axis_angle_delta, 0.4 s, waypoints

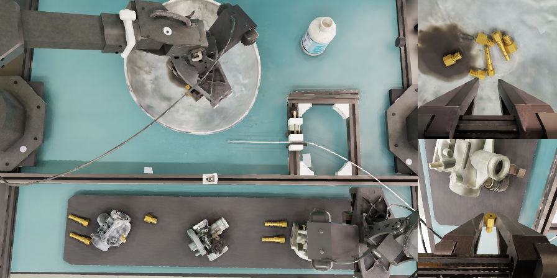R -203 -254 72, 1 5 -100, 100 0 1, 12. L 85 39 58, -1 -1 -100, -76 -65 1, 23. Camera -164 11 793, 18 1 -98, 2 -100 0

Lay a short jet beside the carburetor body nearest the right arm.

right position: 0.1 0.0 -2.4; rotation: 0.45 -0.48 -0.75 0.3; gripper: 0.0
left position: -0.1 -0.4 -2.5; rotation: -0.03 -0.24 0.97 2.1; gripper: 2.3
